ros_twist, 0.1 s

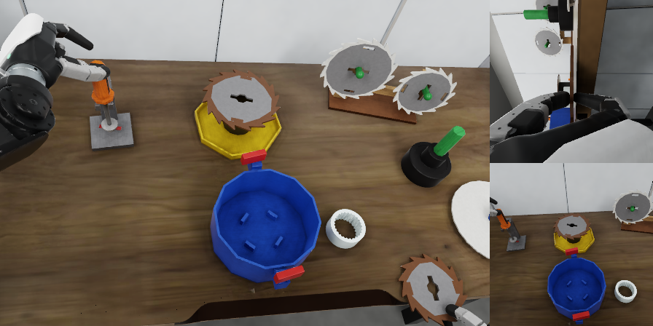R 178 -309 7, 97 23 0, 0 1 -100, 3, tips -5 132 176, -4 153 173, -14 122 115, -33 124 111, -52 127 109. L 596 272 219, 39 -73 -56, 90 42 9, 44, tips 10 110 183, 8 172 178, 17 124 114, 36 124 110, 55 128 108. Camera 84 181 724, 50 -20 -84, -16 -98 14

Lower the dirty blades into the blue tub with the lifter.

right_twist: {linear: {x: 0.000, y: 0.000, z: 0.000}, angular: {x: 0.00, y: 0.00, z: 0.00}}
right_gripper: {position: 0.000}
right_thumb: {thumb_x: 0.000, thumb_y: 0.000, thumb_z: 0.000}
right_index: {index_x: 0.000, index_y: 0.000, index_z: 0.000}
right_middle: {middle_x: 0.000, middle_y: 0.000, middle_z: 0.000}
right_ring: {ring_x: 0.000, ring_y: 0.000, ring_z: 0.000}
right_little: {little_x: 0.000, little_y: 0.000, little_z: 0.000}
left_twist: {linear: {x: 0.005, y: 0.000, z: -0.075}, angular: {x: 0.00, y: 0.00, z: 0.00}}
left_gripper: {position: 0.050}
left_thumb: {thumb_x: 0.000, thumb_y: 0.000, thumb_z: 0.000}
left_index: {index_x: 0.000, index_y: 0.000, index_z: 0.000}
left_middle: {middle_x: 0.000, middle_y: 0.000, middle_z: 0.000}
left_ring: {ring_x: 0.000, ring_y: 0.000, ring_z: 0.000}
left_little: {little_x: 0.000, little_y: 0.000, little_z: 0.000}
